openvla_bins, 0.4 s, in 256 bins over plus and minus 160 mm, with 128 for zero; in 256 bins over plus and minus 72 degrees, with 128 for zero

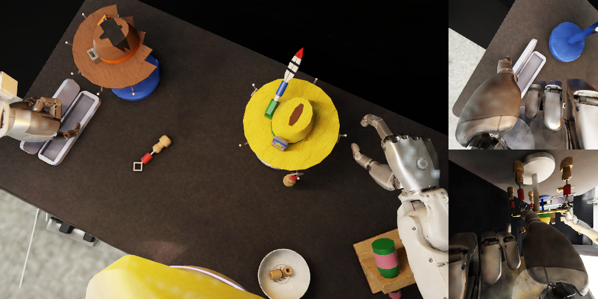R 282 -28 808, -47 -41 78, -32 90 28, 38, tips -45 -70 196, -43 -119 200, -22 -78 100, -2 -81 93, 16 -87 81. L -389 -97 918, 15 -58 80, 82 53 23, 90, tips -57 48 192, -59 156 197, -20 79 100, 0 81 94, 18 85 83. Camera 955, 0 -22 -98

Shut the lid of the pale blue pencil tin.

144 135 120 128 128 128 101 128 128 128 128 128 128 128 128 128 128 128 128 128 128 128 136 138 143 133 122 130 243 128 128 128 128 129 128 128 128 128 128 128 128 128 128 128
